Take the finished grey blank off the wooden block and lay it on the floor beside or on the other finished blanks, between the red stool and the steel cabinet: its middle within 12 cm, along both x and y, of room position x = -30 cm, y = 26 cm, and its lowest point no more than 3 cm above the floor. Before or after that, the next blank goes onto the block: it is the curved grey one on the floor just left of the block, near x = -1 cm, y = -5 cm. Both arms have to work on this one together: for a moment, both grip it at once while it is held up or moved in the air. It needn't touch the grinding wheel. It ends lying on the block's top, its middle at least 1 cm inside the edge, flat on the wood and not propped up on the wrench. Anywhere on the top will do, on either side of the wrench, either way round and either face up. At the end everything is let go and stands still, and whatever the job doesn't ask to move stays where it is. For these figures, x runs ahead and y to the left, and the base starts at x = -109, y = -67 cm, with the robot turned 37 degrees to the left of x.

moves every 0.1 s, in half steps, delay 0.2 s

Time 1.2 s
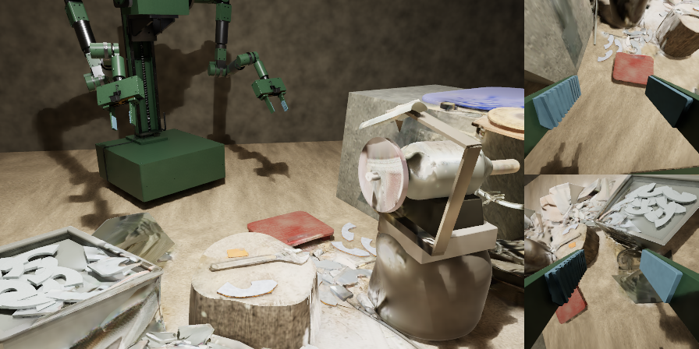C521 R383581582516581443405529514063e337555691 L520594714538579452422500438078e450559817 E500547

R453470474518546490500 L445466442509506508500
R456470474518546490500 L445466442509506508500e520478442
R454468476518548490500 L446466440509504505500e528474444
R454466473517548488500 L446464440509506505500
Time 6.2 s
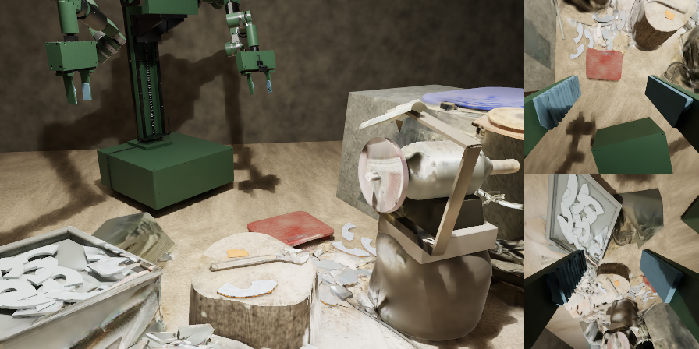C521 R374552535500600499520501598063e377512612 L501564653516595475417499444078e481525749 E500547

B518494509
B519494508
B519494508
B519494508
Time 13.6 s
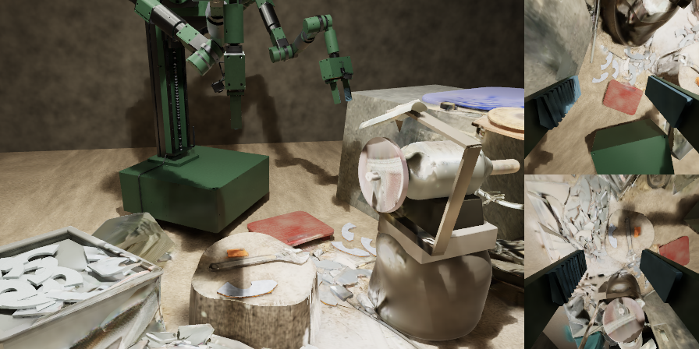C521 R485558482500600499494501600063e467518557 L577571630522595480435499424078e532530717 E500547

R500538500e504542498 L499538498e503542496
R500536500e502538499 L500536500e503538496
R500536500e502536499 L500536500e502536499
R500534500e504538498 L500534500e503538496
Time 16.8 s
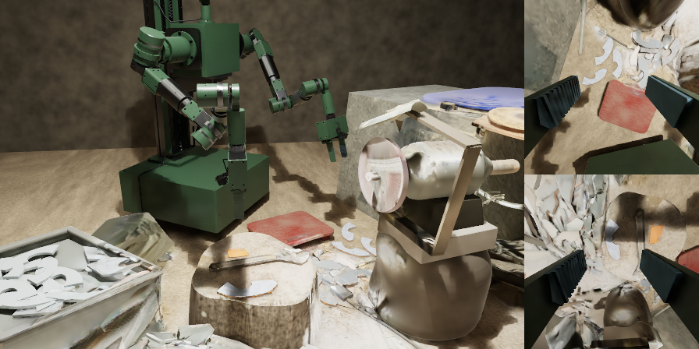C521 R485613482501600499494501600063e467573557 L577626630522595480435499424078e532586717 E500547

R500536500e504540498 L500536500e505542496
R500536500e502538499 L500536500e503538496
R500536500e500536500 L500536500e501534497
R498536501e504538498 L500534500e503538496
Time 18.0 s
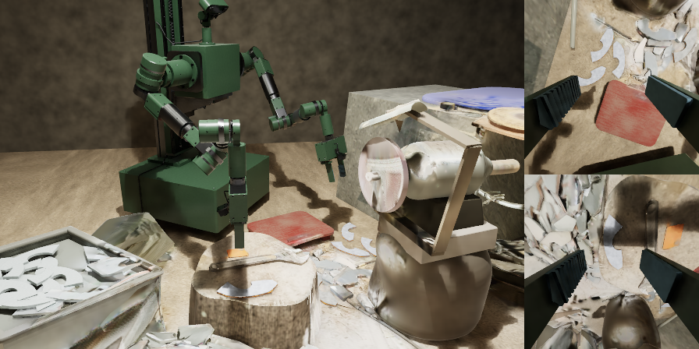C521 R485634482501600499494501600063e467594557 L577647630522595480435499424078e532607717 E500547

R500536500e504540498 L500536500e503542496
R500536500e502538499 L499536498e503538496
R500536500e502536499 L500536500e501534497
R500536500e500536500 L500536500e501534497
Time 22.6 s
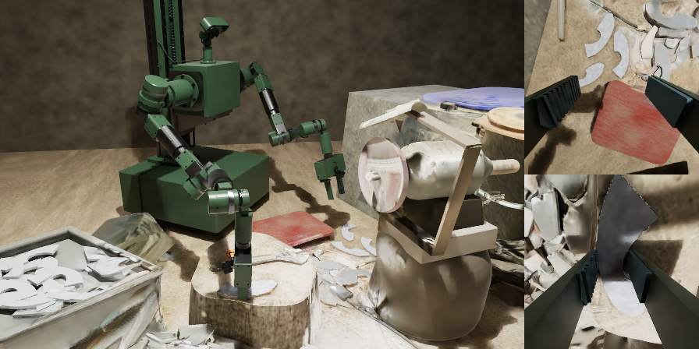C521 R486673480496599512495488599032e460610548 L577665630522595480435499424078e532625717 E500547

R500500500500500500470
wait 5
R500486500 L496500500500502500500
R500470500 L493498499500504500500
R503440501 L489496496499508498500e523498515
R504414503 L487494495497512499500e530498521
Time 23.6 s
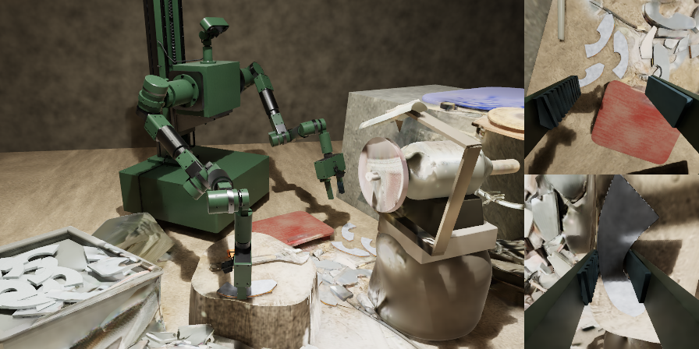C521 R486671480496599512496488599031e460610548 L577665630522595480435499424078e533625717 E500547

R518418538499490498490 L483492497497516499500
R534430575499480498490e532524547 L478492495497518499500
R546462598499474498490e530544566 L472490494496522497500e521502521
R547490609496470497490 L467488492495526498500e528500524
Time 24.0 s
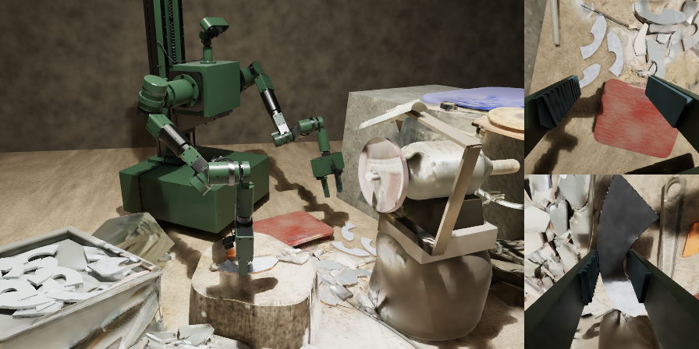C521 R490652488496599511489489599031e466609554 L573662628521595475426499433078e537625721 E500547

R549498614496470497490 L470486493495528498500
R552500615498470496490 L467484492495528498500
R550498616498470496490 L465486493495528498500
R549498614499470498490 L464486491495528498500
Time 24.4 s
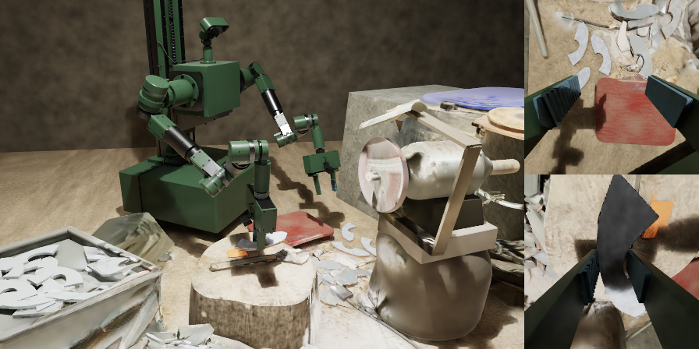C521 R501650511496600508466491594031e472618570 L565659627516593468413497450078e540625724 E500547

R549500614499468498490e531514600 L466486490495528498500
R550502616498468496490e531508609 L464486491495528498500
R553506617498470496490 L465486493495528498500
R552508615498470496490 L465486493495528498500
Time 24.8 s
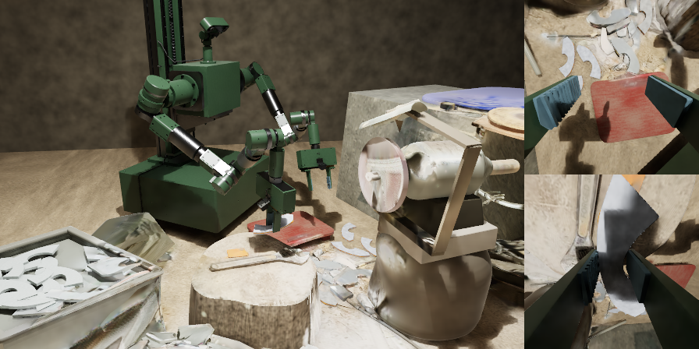C521 R510649533497600506447493585031e477622587 L558655625511592462405498468078e541626726 E500547

R549512614498470496490 L465486493495528498500
R550518616496470497490e505504600 L464486491495528498500
R547522615496470497490e499502598 L466486490495526498500
R547524615499470498490 L467486492495526498500
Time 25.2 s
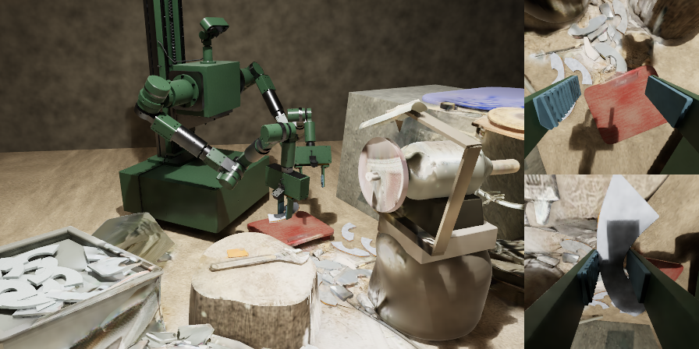C521 R521651557498600504430496571031e478625607 L550652623503590457401498489078e542626727 E500547

R547528610499470498490 L471488494497522499500
R547530610498470496490 L475490494497520499500
R543528601498474496490 L479492494497516499500
R538524591499476498490e483514528 L484494494497512499500e491504495
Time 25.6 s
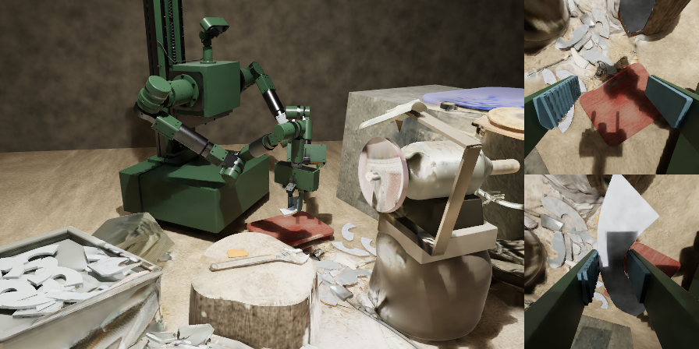C521 R531656581499600501416499554031e477626625 L543650622495589454400499508078e543625727 E500547

R526516563499482498490e486518503 L489496496497510499500e491506495
R514512538499488498490 L490498498498506501500
R506508517 L495498498
R503504505
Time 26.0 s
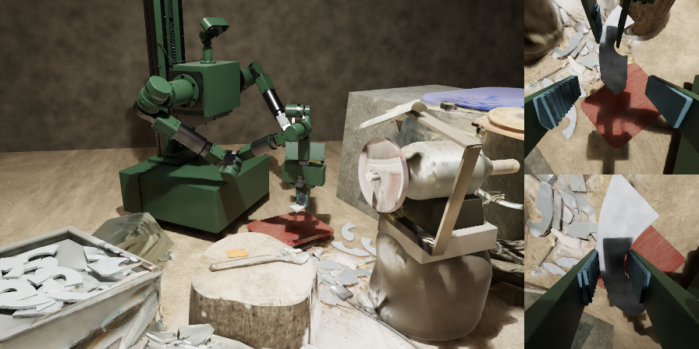C521 R539661598501600500408501538031e474627632 L541648621492588453401501517078e543625727 E500547

R500502500
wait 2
L499512494
L497522490
L495540480
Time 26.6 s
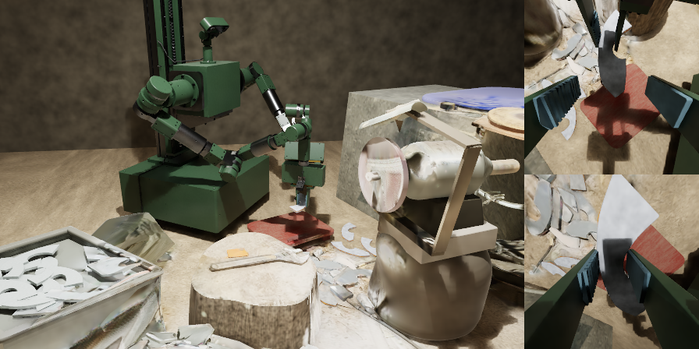C521 R539661599501600500408501538031e474628632 L540648621492588453402500518078e542625727 E500547

L493554472497498499500
L493550477
L495540480
L497530486
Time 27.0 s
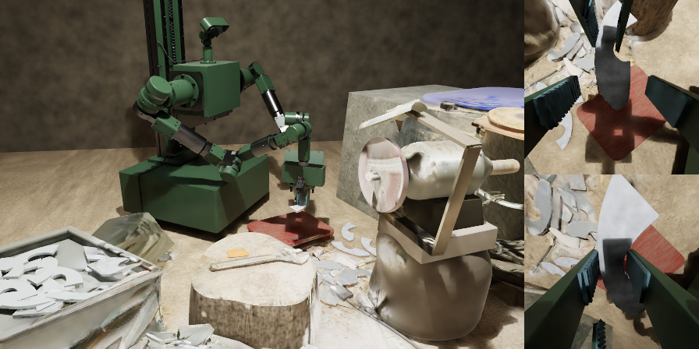C521 R539661599501600500407501538031e474628632 L539656616493587452401501517078e540627726 E500547

L497524488e479510493
L499514494e483510493
L496504497
L500500500500500500460
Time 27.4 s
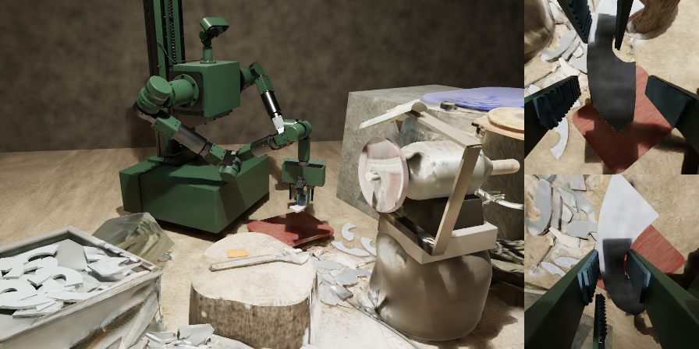C521 R539661599501600500407501538031e474628632 L538663613492587452401501517078e536629725 E500547

L500500500500500500460
L500502500500500500460
L500502500500498500460
L500500500500500500460
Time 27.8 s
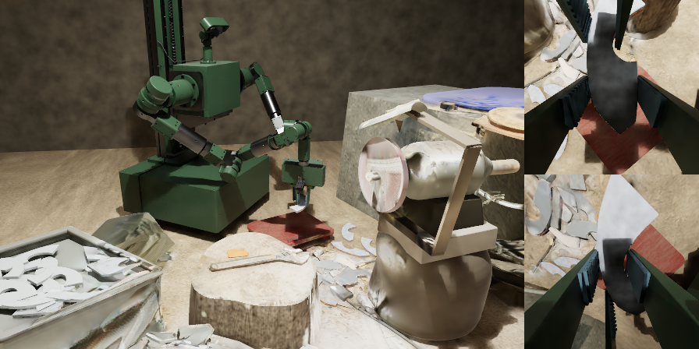C521 R539661599501600500407501538030e474628632 L539663613493587452401501517050e536629725 E500547

L500500500500500500460
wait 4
R500500500500500500536
R500500500500500500536
R500502500500500500526
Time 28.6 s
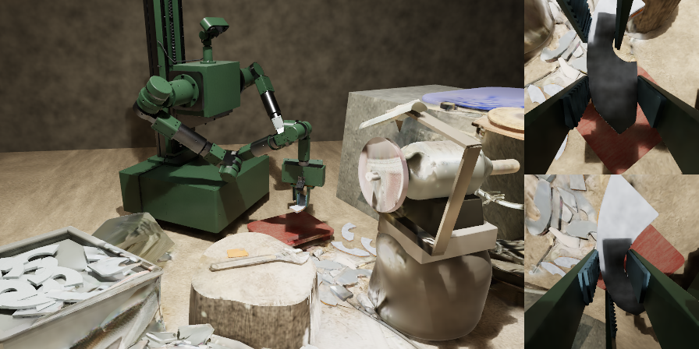C521 R539661599501600500408501538039e474628632 L539663613493587452401501517050e536629725 E500547

R500500500500500500506
hold
hold
hold
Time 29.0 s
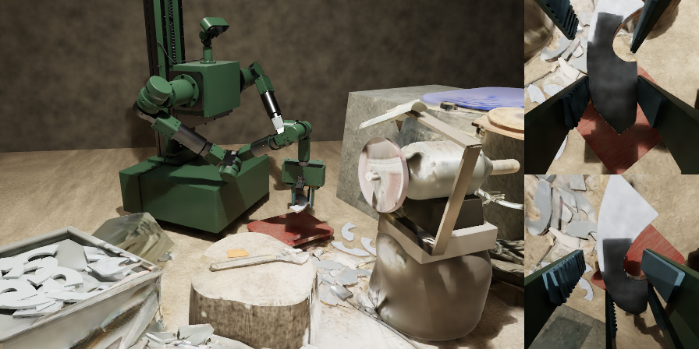C521 R539661599501600500408501538065e474627632 L539663613493587452401501517050e536629725 E500547

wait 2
R498488496
R497474490
R503466465496496502500
R510460442495490503500e524492430
R521494412492480502500e516502410 L512506503500496500490
R531532389487472502500 L526510507500490500490
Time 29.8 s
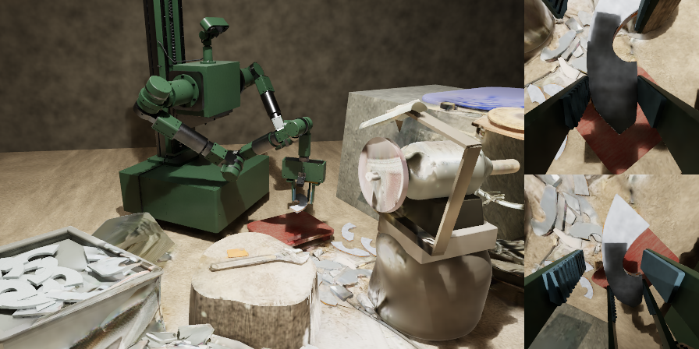C521 R539655595501600499407501536065e476626628 L539663613493587452401501517050e536629725 E500547

R532544389487472502500 L551516513500480500490
R531548391488472503500 L571524519501472502490
R522564400490476503500 L589530523500464500490
R514578406492480502500 L603534528500460500490
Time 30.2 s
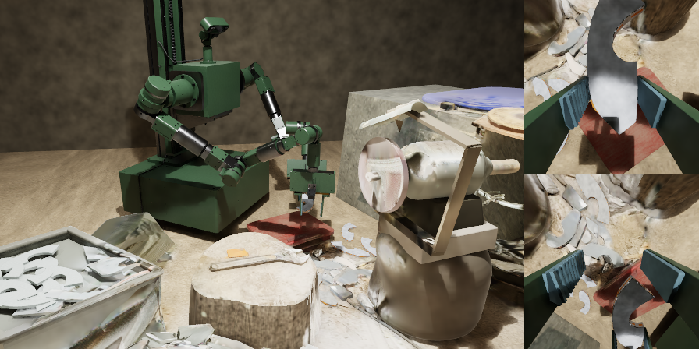C521 R545662573499600491401501516065e478626610 L546664614498587451400501506050e536630727 E500547

R502592426494486501500 L606534531500460500490
R491604440496490500500 L605534529502460499490
R486600453496492502500 L605534529502460499490
R484590463498494501500 L607534528500458500490
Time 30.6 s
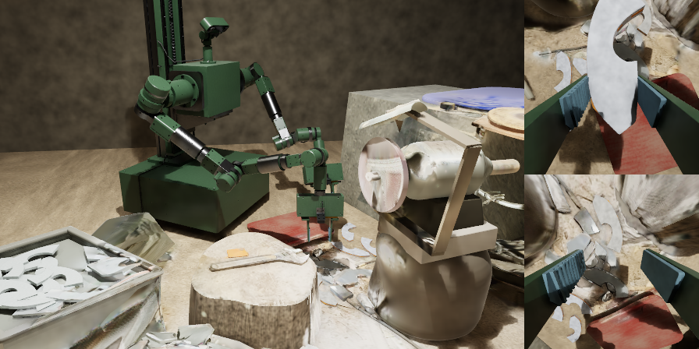C521 R549678555501599484400502501065e475628599 L568671620512587453403500476050e538632731 E500547

R490562476 L605536529500458500490
R492540484 L604536527500460500490e522480496
R496518493 L592554524500466500490e521480492
R499504498 L581570520500470500490
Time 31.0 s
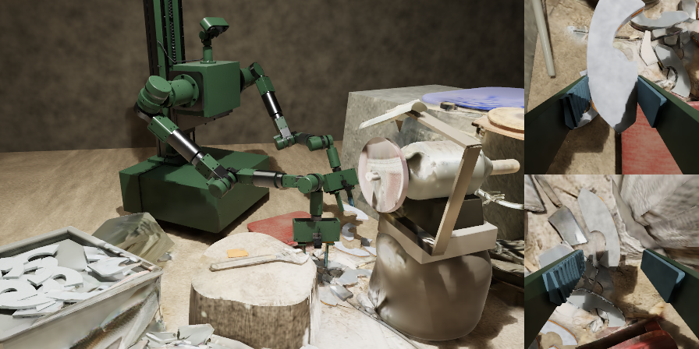C521 R546695548501599483400500497065e471632596 L591680627526588460416500446050e539631731 E500547

L546580511502484499490
L513582505
L500558500
L499536498
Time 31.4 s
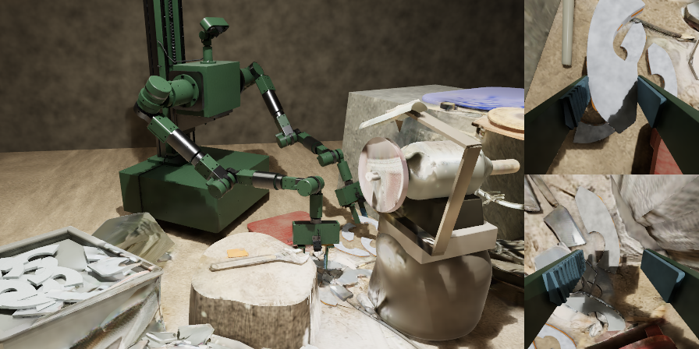C521 R546696547501599483400500497065e470632595 L606696632533588466427500431050e541628730 E500547

L499518498
hold
hold
hold
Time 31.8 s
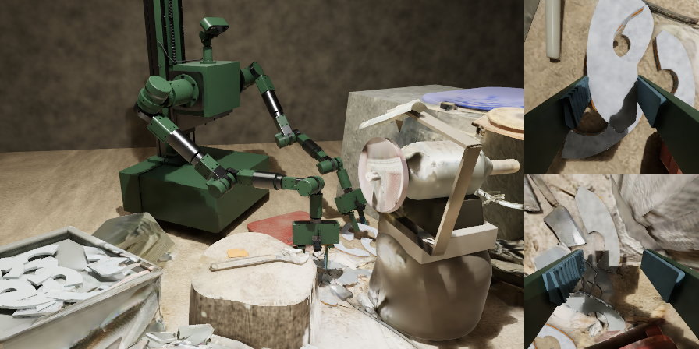C521 R546696547501599483400500497065e470632595 L605703632533588466427501432050e540628728 E500547

R501516497498498501500 L500508500500498500490
R501532493 L502516499
R499554489 L502526499
R497572486499498498500 L501534502
R498560487 L500528500
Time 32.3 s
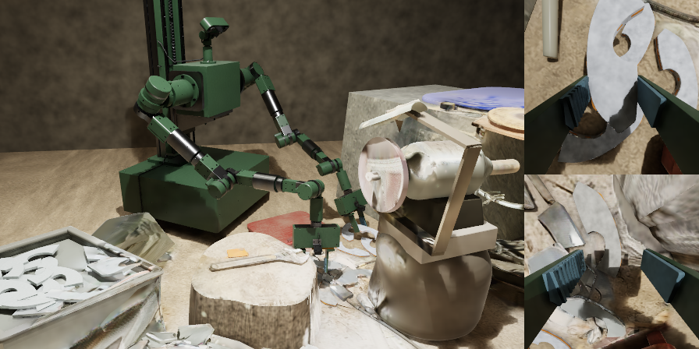C521 R546701546501598482400500496065e470632594 L606705631533588466427501431050e540628727 E500547

R499542489 L500520500
R501530493 L501516497e509494500
R500524496 L499516498e510494502
R499512498 L503508501
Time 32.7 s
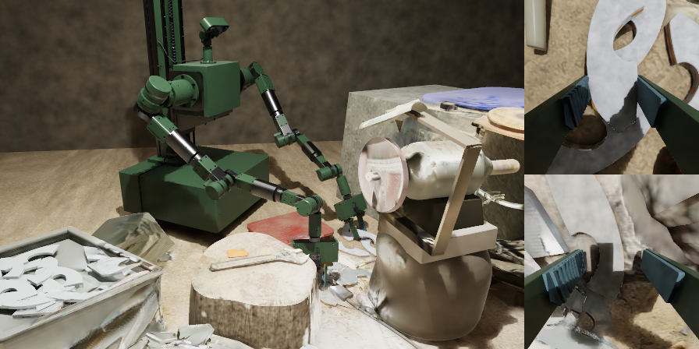C521 R545713544501598482400500495065e469633592 L605711631533588466427501431050e539627726 E500547

R499504498
R500502500500500500460 L500500500498498501527
R500500500500500500460 L500500500498500501527
R499500498500500500460 L500502500500500500519
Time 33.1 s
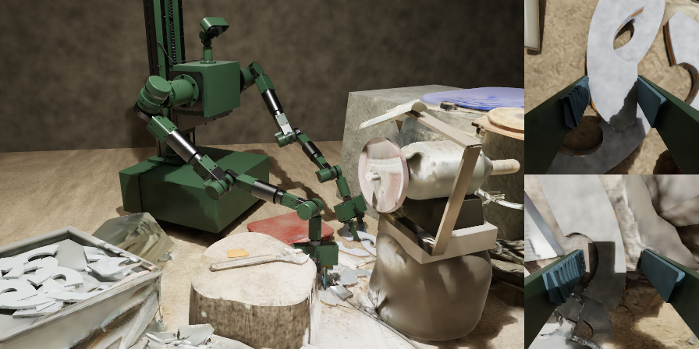C521 R545716544501598482400500495057e469632591 L605712631533588466427500431053e540626725 E500547

R500502500500500500467
R500502500500500500468
R500500500500500500468
R500500500500500500468
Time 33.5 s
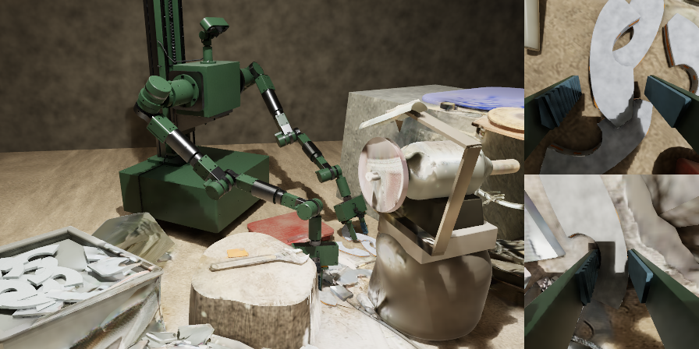C521 R545716544501598482400500495033e469632591 L605711630533588465428500431076e540626726 E500547

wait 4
R501488502 L500484500
R503476505 L500468500
R506452513 L495438498500504500500
R507430519 L492416502498506501500
R511414532 L467408501491522500500
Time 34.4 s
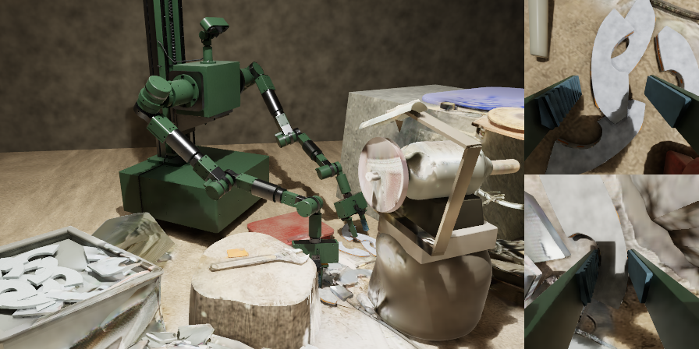C521 R545710545501598482400501496033e470632593 L605703630532588464427499432076e541628729 E500547

R515404544 L439406499487538500500
R508406556501502502490 L425418501485546501500
R502408564503504501490 L422430500485550501500
R489422577506504499490 L422430500483550502500
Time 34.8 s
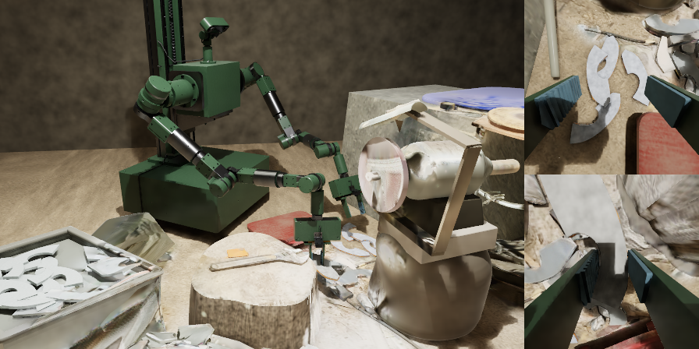C521 R547690554501599483400500496033e471632599 L594681628522583449412495453076e545632741 E500547

R476434587508506498490 L422430500483550502500
R470444593508510498490 L420432499483550502500
R461454597511510499490 L419428498483548502500
R461456597511510499490e485514547 L421426498483548502500
